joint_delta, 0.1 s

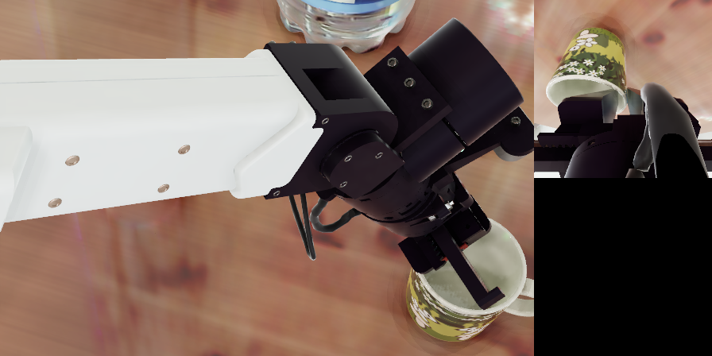R joints -44 121 92 -30 3 3, 368 -364 78, 31 -40 -87, 75 66 -4, 9. Camera 67 -312 618, 49 15 -86, 29 -96 0

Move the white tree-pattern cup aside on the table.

R498494506505505501491
